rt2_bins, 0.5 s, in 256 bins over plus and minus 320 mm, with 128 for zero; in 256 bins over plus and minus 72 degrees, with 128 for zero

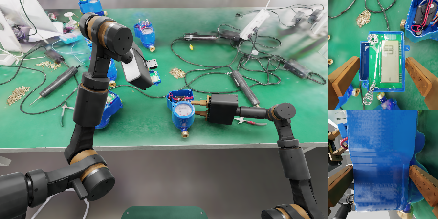R 553 -119 79, 22 96 -17, -3 -17 -99, 59. L 622 59 183, 41 -31 -86, -90 -31 -32, 52. Base. Head 0 55. Camera 191 0 587, 57 0 -82, 0 -100 0

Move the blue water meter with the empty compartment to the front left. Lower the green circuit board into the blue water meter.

0 128 128 128 128 128 128 193 120 111 126 119 150 111 111 128 128 128 128 128
